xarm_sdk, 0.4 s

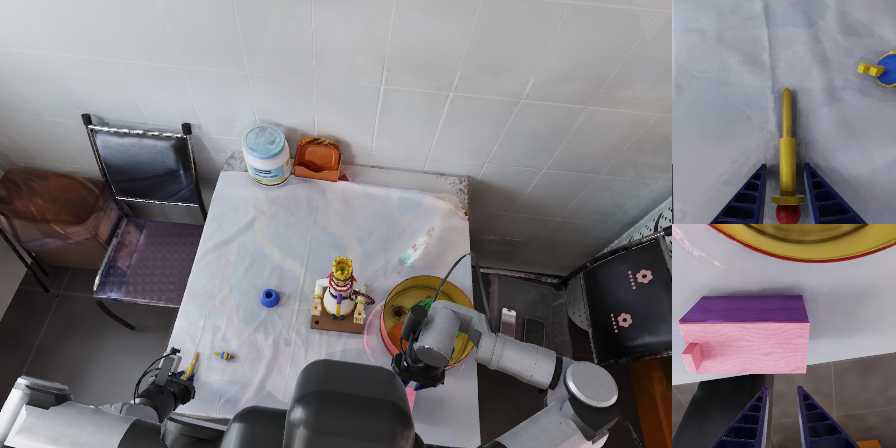R 213 -194 158, -16 3 -99, -16 -99 0, 23. L 196 411 12, 60 -7 -79, -13 -99 -1, 29. Camera 28 0 1264, 49 3 -87, 11 -99 2
right.set_servo_cartesian([213.5, -194.2, 157.5, -179.7, 9.5, -9.3])
right.set_gripper_position(190)
left.set_servo_cartesian([195.9, 411.3, 11.6, -179.4, -37.5, -8.1])
left.set_gripper_position(238)

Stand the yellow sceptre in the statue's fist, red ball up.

right.set_servo_cartesian([213.4, -194.2, 157.7, -179.7, 9.4, -9.3])
right.set_gripper_position(197)
left.set_servo_cartesian([200.9, 405.9, 14.7, -180.0, -32.9, -7.6])
left.set_gripper_position(117)
